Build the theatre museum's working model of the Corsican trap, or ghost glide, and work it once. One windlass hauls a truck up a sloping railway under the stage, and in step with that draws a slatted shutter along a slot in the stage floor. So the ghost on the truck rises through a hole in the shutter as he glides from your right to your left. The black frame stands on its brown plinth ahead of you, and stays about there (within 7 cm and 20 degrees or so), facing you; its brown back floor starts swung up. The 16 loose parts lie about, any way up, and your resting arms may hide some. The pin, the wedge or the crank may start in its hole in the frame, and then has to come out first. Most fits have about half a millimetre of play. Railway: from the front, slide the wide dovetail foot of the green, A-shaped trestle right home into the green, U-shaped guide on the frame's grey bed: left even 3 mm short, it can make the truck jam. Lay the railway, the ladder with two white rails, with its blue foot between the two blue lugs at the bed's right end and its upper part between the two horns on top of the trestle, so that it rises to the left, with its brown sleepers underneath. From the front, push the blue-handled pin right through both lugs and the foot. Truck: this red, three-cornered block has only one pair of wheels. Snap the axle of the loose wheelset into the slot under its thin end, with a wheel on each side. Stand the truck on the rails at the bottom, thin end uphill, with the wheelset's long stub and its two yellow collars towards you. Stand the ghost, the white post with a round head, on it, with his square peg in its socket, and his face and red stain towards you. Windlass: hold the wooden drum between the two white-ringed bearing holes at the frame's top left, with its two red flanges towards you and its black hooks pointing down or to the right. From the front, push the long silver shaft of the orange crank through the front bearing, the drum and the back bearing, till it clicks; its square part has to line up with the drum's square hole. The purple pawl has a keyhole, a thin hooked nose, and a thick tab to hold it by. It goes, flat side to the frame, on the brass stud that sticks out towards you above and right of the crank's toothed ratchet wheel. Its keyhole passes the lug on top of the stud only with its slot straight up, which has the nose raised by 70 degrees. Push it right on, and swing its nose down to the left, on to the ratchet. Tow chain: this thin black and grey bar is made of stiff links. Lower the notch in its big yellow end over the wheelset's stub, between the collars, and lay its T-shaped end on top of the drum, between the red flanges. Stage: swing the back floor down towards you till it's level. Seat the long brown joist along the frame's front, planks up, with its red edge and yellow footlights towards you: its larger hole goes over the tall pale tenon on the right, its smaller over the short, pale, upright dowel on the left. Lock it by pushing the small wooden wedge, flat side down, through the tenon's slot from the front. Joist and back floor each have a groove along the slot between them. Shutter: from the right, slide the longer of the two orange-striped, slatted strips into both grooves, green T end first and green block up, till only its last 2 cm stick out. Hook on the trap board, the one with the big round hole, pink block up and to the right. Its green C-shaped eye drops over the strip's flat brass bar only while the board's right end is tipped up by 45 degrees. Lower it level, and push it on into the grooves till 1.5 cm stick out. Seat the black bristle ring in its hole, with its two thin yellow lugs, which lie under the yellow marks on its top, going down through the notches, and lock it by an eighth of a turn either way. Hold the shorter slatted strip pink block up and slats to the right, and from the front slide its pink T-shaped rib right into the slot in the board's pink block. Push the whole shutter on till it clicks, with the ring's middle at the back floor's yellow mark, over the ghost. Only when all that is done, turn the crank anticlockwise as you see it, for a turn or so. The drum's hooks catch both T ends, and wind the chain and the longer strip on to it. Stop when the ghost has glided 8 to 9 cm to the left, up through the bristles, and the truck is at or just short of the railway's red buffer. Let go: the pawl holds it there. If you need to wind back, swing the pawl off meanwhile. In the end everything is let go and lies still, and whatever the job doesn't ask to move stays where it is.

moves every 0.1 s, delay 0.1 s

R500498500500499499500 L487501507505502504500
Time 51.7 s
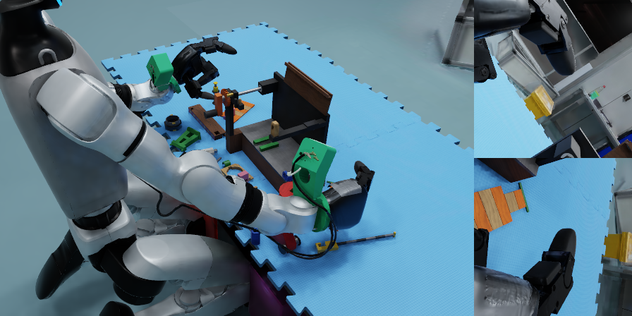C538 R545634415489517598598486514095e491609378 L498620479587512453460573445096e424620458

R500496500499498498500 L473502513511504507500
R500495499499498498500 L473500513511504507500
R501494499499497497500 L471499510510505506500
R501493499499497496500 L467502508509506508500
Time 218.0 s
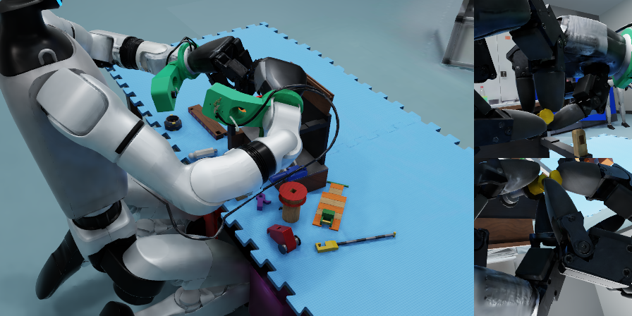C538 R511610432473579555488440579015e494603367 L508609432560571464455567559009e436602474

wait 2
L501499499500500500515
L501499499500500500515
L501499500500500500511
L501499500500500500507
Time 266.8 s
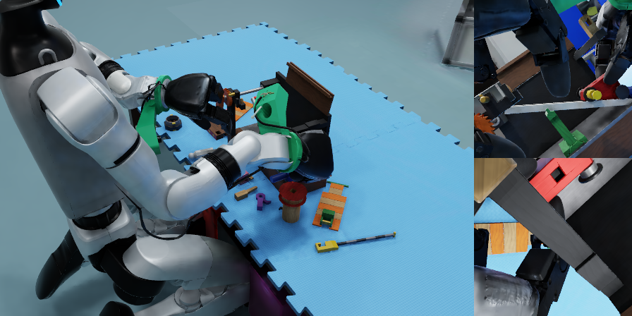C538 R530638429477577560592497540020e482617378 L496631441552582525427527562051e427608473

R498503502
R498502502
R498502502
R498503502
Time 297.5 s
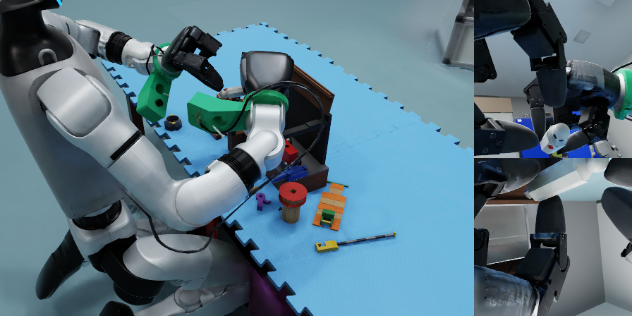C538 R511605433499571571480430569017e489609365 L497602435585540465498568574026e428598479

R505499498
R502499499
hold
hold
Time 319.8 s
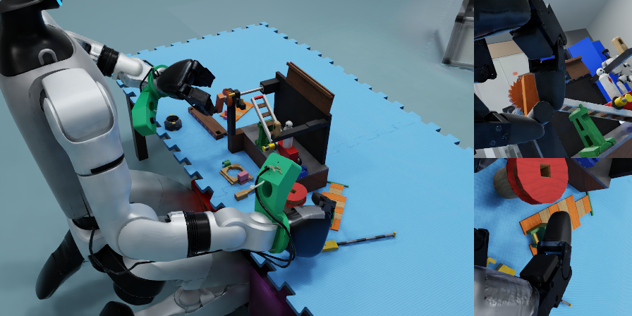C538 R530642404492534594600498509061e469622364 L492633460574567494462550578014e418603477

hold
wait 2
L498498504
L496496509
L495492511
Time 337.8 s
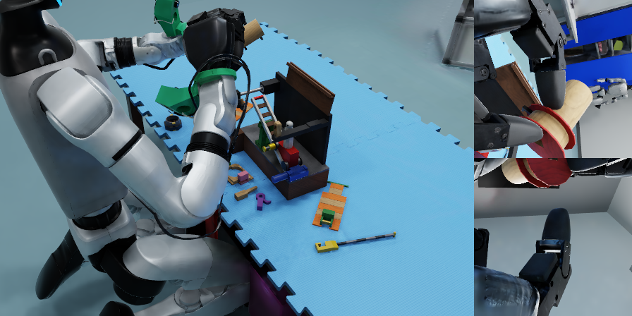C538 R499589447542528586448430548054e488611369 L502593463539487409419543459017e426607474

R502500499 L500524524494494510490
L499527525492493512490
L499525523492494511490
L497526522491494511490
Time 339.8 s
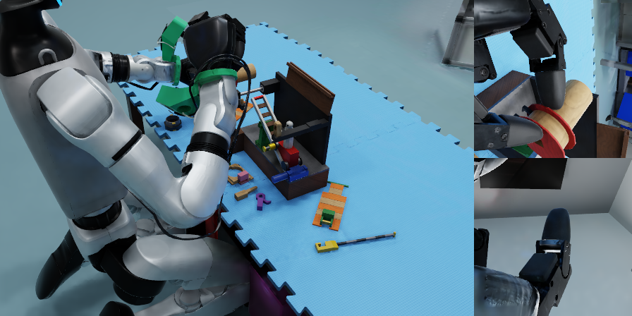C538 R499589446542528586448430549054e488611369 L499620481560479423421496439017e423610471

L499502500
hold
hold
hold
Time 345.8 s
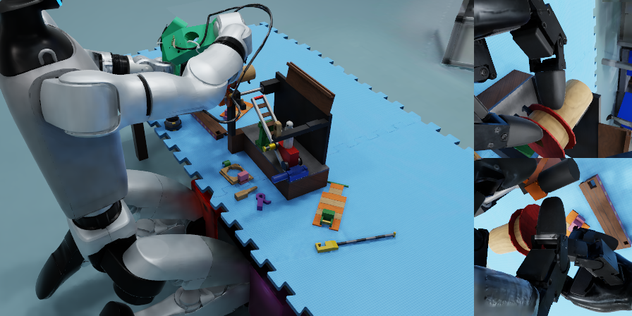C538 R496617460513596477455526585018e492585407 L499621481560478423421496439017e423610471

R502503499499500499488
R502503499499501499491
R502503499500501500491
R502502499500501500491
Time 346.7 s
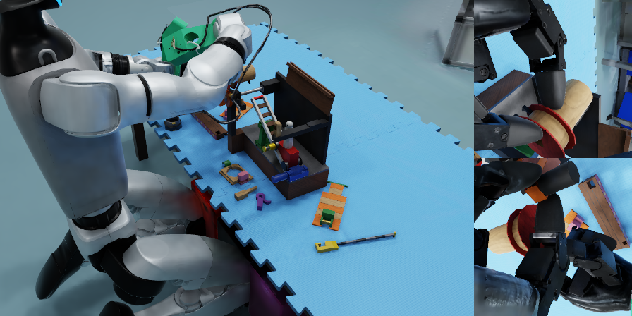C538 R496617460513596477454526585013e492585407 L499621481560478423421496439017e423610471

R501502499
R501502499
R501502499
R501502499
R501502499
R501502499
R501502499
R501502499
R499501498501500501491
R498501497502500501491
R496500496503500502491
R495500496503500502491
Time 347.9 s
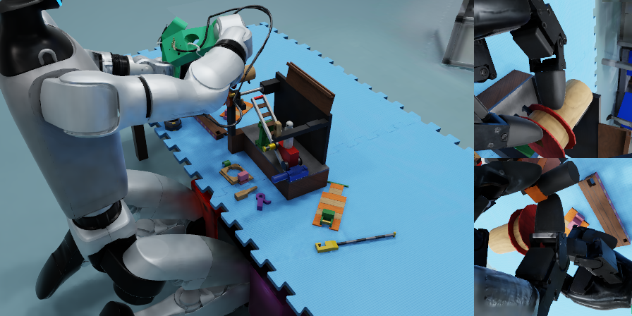C538 R496617460512597480455523586013e493586405 L499621481560478423421496439017e423610471

R495500497
R496500498
R496500498
R496500498
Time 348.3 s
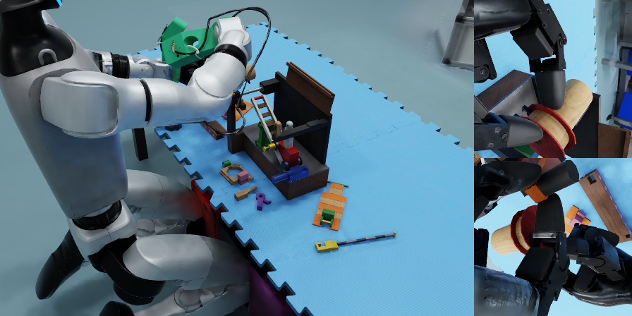C538 R496617460511598482456521587013e494588404 L499621481560478423421496439017e423610471

R496500498
R497500499
R498500500
R498500500
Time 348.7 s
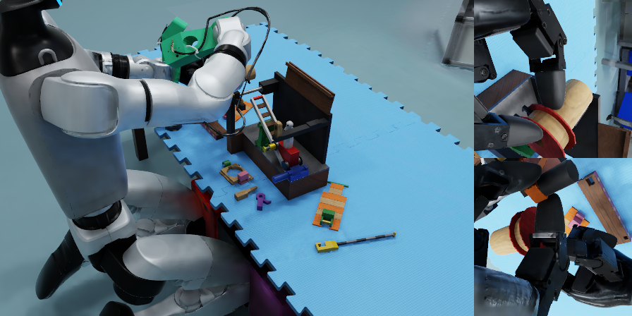C538 R495617459511598481456521587013e494588403 L499621481560478423421496439017e423610471

hold
hold
L490506501500500502490
L480512501501501504490
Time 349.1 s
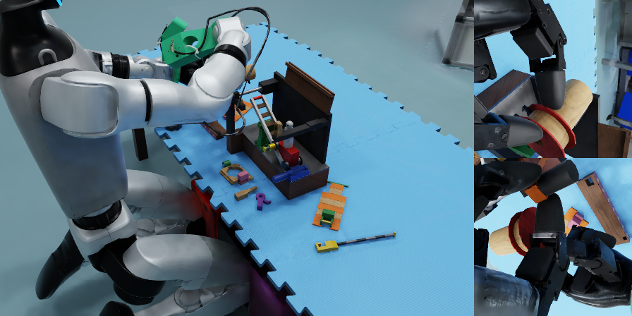C538 R495617459511598481455522587013e494588403 L498622481561479423421495439017e421610471

L475514497501503505490
L477512493500504504490
L478512487500506504490
L479514483500506504490
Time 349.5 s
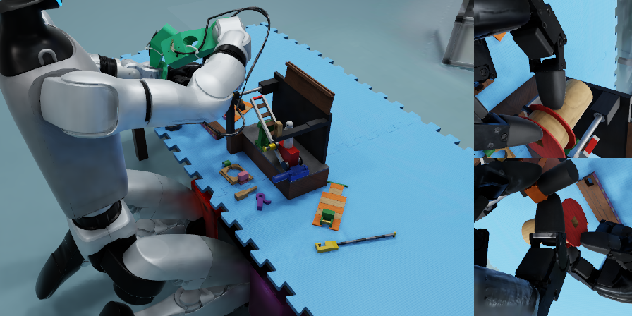C538 R495617459511598481455522587013e494588403 L489628479559484421419489442017e415611471

L480514477499508504490
L482514473499508504490
L487512473499508503490
L492509474499507503490
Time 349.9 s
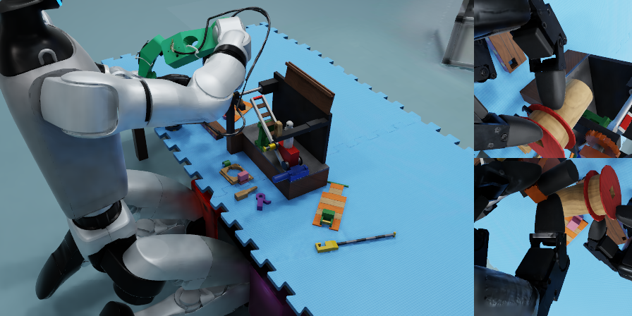C538 R495617459511598481455522587013e494588403 L482632472554485417416483449017e410611470

L499507473498506502490
L503507469497506503490
L510507467496504503490
L513507466496503504490
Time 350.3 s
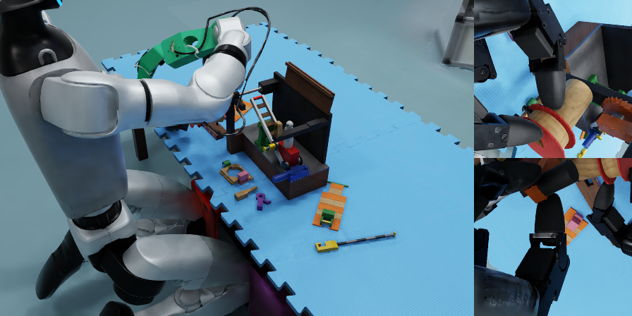C538 R495617459511598481455522587013e494588403 L482634463548483414413480455017e409612468

L510505476497501503490
L510503479498500503490
L512501481499500503490
L513501479498500503490
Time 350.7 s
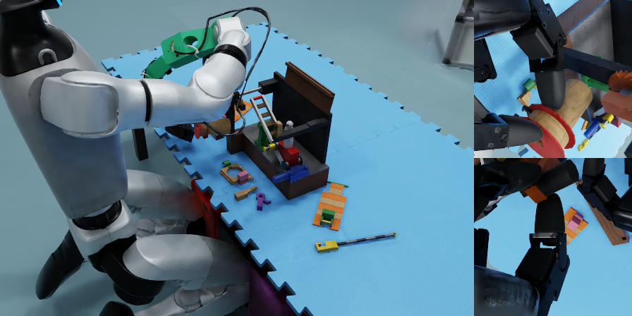C538 R495617459511598481455522587013e494588403 L487636454549482414414475456017e411615466

L510501483
L508501485499500502490
L507500488
L507499489500500502490
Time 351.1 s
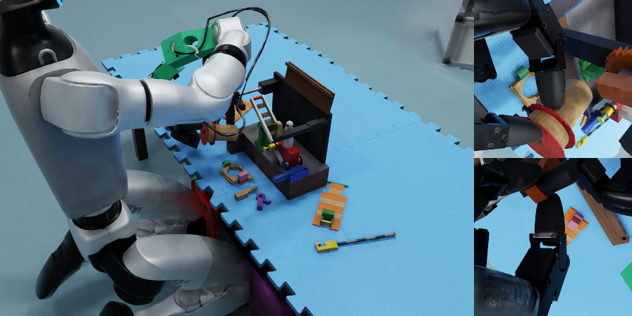C538 R495617459511598481455522587013e494588403 L490636450550482415415472456017e413616465

L506499490
L506499490499499502490
L506499490
L505498491
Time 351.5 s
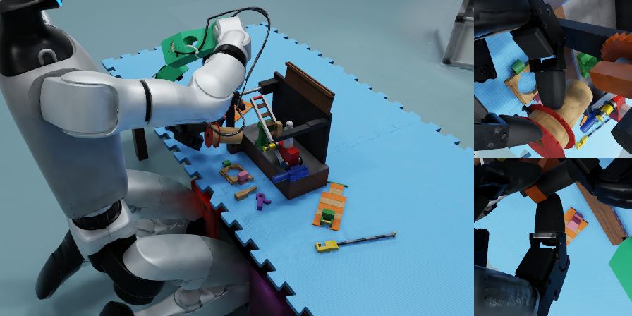C538 R495617459511598481455522587013e494588403 L492636448551483416416470455017e414617464

L503498493
L501499495
L501499496
L501499496
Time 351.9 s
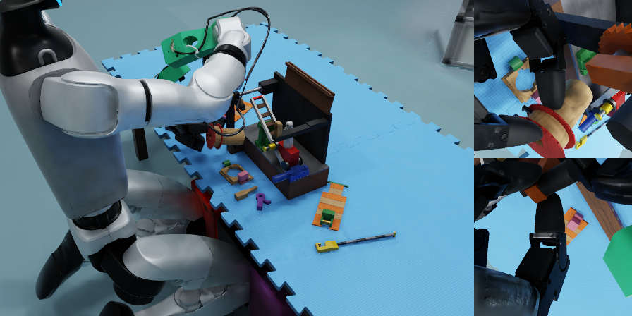C538 R495617459511598481455522587013e494588403 L492636447551484416416470455017e415617464

L500499496
L500500497
hold
hold
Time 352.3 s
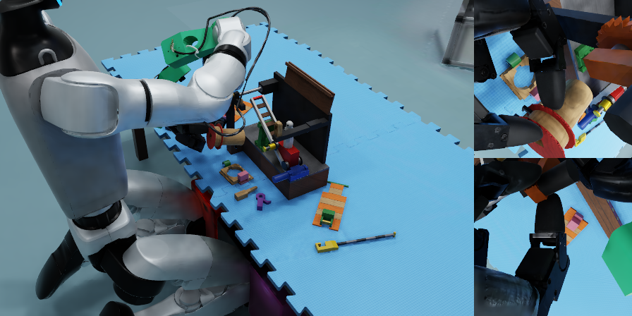C538 R495617459511598481455522587013e494588403 L493635446551483416416470455017e415617464

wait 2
L502500501
L504500503
L505500504
L505500503
L504500502
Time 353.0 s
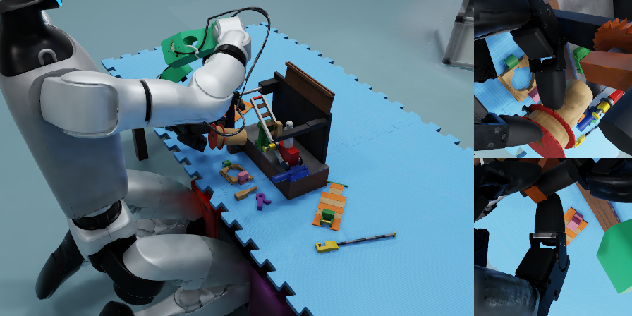C538 R495617459511598481455522587013e494588403 L494636446551483415416470456017e416617464

L503500502
R498500499 L503499502
R497500498 L503498502
R495500498 L503498502
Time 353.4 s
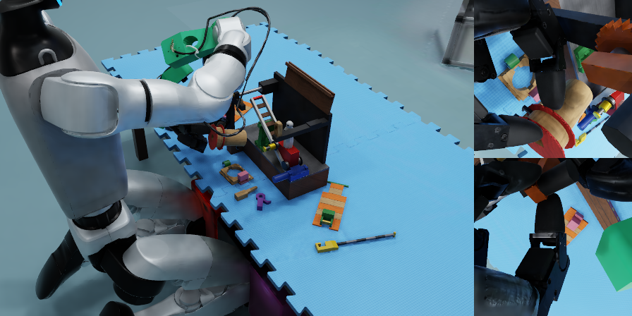C538 R495617459510598482455521587013e494588403 L494636446550482415415469456017e416617464

R495500497 L503498502
R495500498 L503498502
R496500498 L503498502
R497499498 L503498502
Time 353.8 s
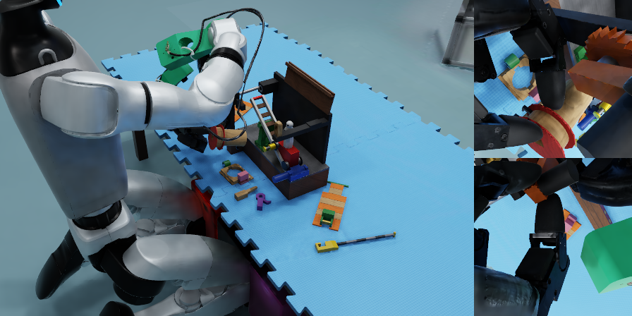C538 R493618458511598481453522586013e494589402 L494636446550482415415469456017e416617464

R497499498 L503498502
R499498499 L503498502
R501498500 L503498502
R502498501 L503498502
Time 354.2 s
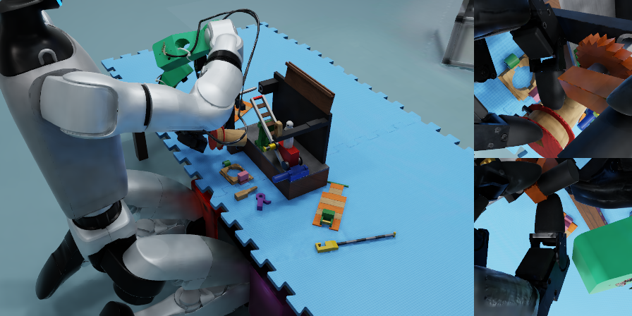C538 R491618457511598481453522585013e494590401 L494636446550482415415469456017e416617464

R503498501 L503498502
R503498501 L503498502
R502498501 L503498502
R502498501 L503498502
R502499501 L503498502
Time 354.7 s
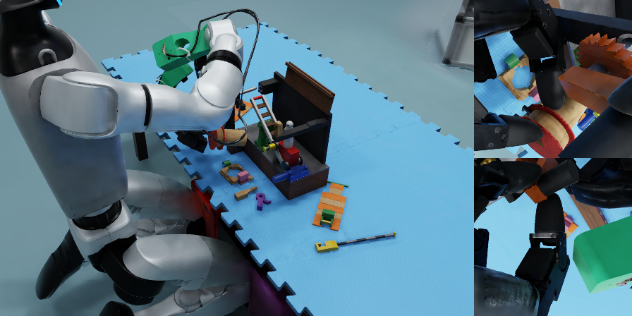C538 R491618457510598481454522586013e494590401 L494636446550482415415469456017e416617464

R502499501 L503498502
R502499500 L503498502
L503498502
L503498502
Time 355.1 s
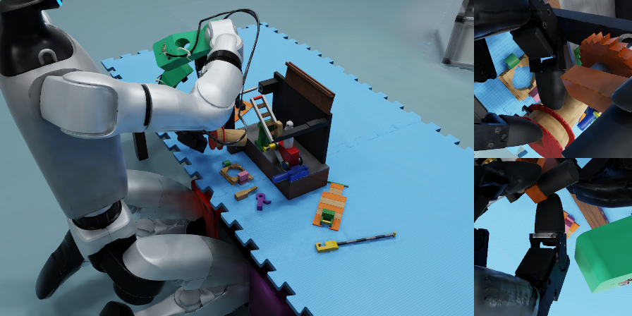C538 R491618457510598481454522586013e494590401 L494636446550482415415469456017e416617464

L503498502
L503498502
L498500506
L493502511
L485502519
L478501523502500498490
L476498527503500498490
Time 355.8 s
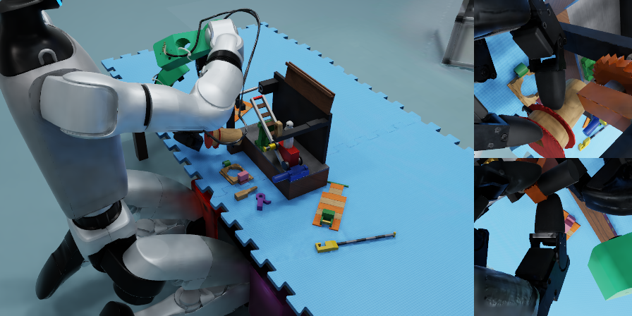C538 R492617457511598481454522586013e494590401 L489638451551484415416469456017e413616465

L476495528504499497490
L480493531506498497490
L483490533507497496490
L490487535507496495490
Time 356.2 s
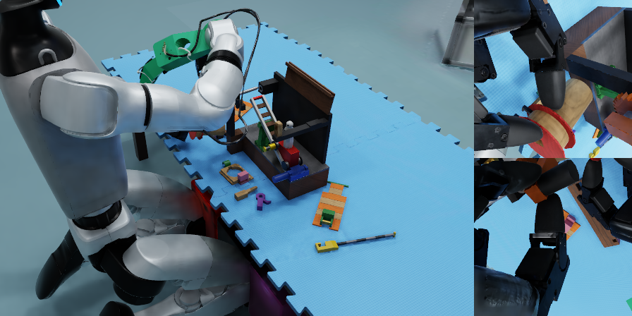C538 R492617457511598481454522586013e494590401 L482637459551488415416473454017e407613468

L494487537506494495490
L504484538505493493490
L512480539505492492490
L519477535503491491490
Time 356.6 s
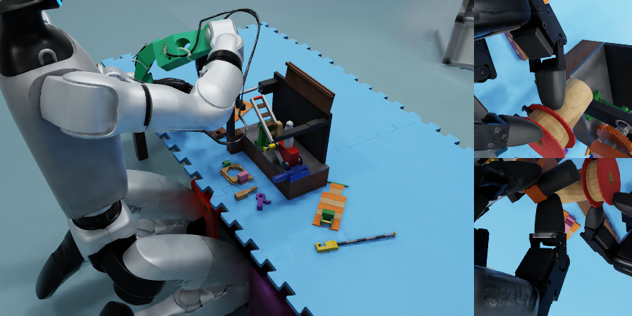C538 R492617457511598481454522586013e494590401 L482632472555491417417483447017e408610470

L521478530501491491490
L525478522499492490490
L528478517498493491490
L522483511498495493490
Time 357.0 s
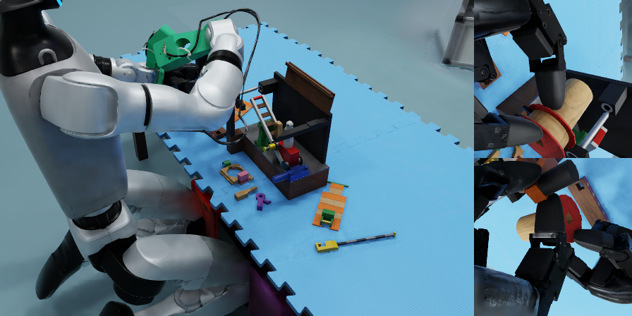C538 R492617457511598481454522586013e494590401 L492625478559484421420492441017e415611471

L513489509499497496490
L507494506499498498490
L507493505499498498490
L508492504499499497490
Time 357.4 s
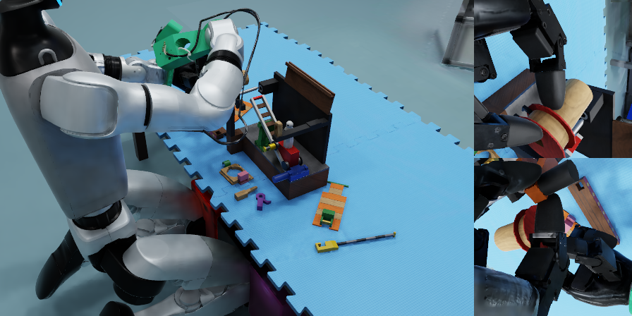C538 R492617457511598481454522586013e494590401 L495623479560482422420494440017e419611471

L507492505499498497490
L505494505
L502495504
L501495504
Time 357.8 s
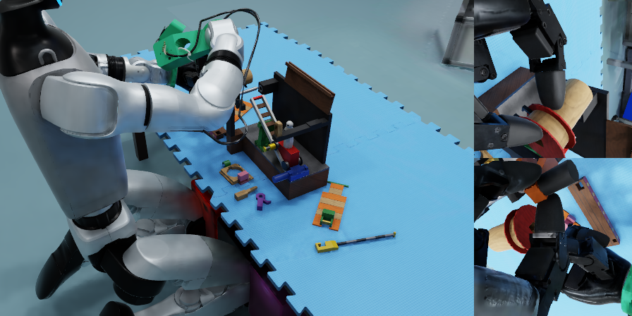C538 R492617457511598481454522586013e494590401 L497622479561480423421494439017e421611471

L501494504
L501494504
L501495504
L500496504
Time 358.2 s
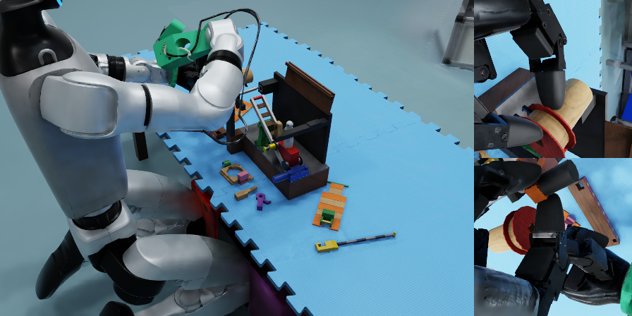C538 R492617457511598481454522586013e494590401 L497622479561480423421494439017e421611471

L500497503
L500498502
hold
hold
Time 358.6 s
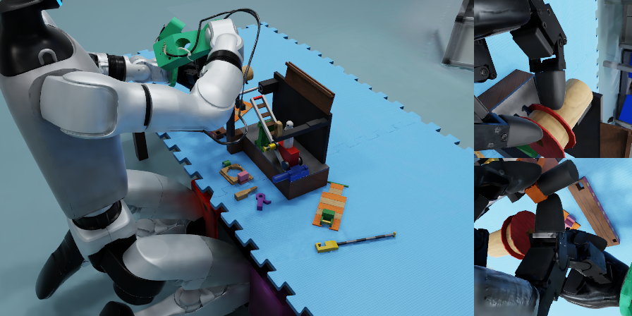C538 R492617457511598481454522586013e494591401 L497621480561479424421495438017e421611471

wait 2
R495499497502500502491
R490499493504500503491
R486498490506500504491
R485498490506501503491
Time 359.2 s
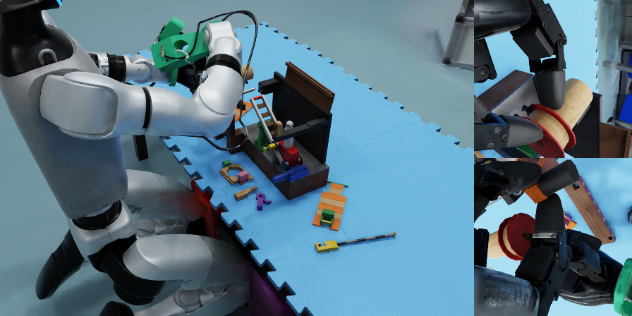C538 R489617455508599485453517587013e495593398 L497621480561479424421495438017e421611471

R485498490506501503491
R486498491505501502491
R486498491506500502491
R486498491506500502491
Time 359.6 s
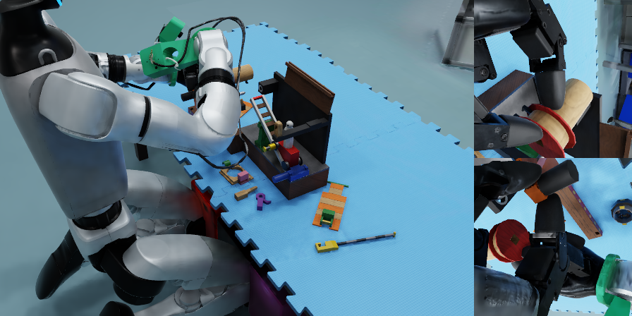C538 R484617452504599491453510588013e495598393 L497621480561479424421495438017e421611471

R485498491506500502491
R485498491506500502491
R486499492506500502491
R488499493505500502491
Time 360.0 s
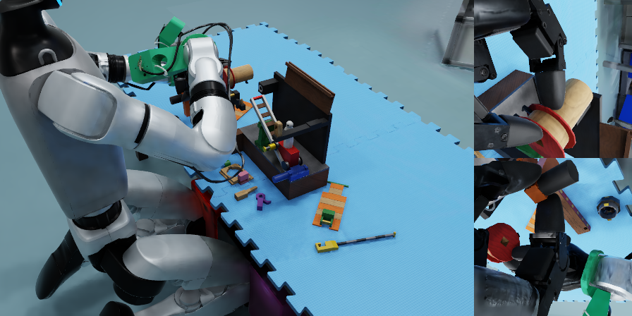C538 R479617448500600497453503588013e494602389 L497621480561479424421495438017e421611471

R491499495504501501491
R495500496
R496501496501501500491
R495502496501501501491
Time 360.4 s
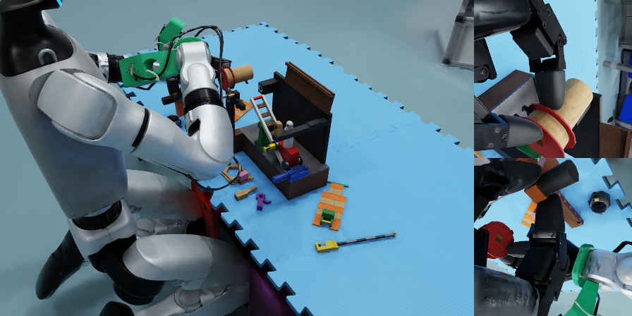C538 R476616447499600501452498588013e493604387 L497621480561479424421495438017e421611471

R494503495502501501491
R493503495
R496502496501501501491
R498502498
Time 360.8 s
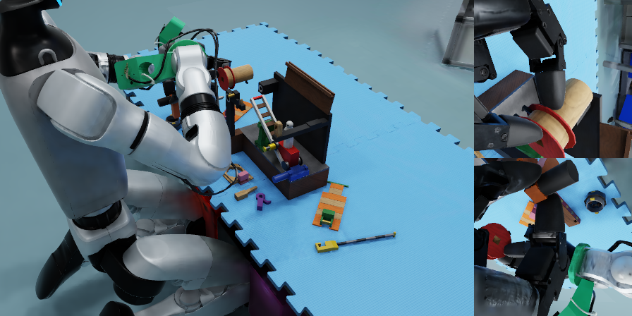C538 R474617446498600504453496588013e493605386 L497621480561479424421495438017e421611471

R499503498
R499503499
R499503499
R500503499
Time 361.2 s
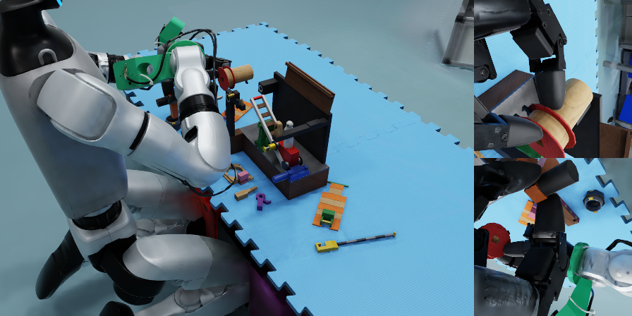C538 R474617445498600504453496588013e492606385 L497621480561479424421495438017e421611471

R500502499
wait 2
L501501497500501500490
L502502495
L504503492
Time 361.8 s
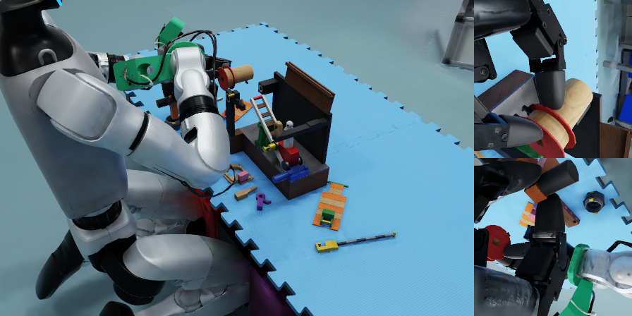C538 R474617445498600503454496588013e492606385 L498621480561479424421495438017e421611471

L504504491
L504504491
L504504490
L503504490
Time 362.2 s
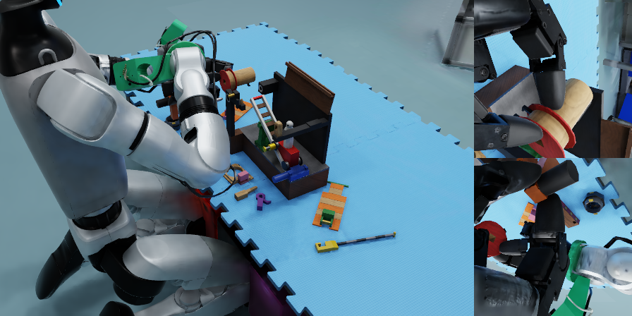C538 R474617445498600503453496588013e492606385 L499621478561478424421494439017e422612470

L503505489
L501504492
L501503494
L500502497
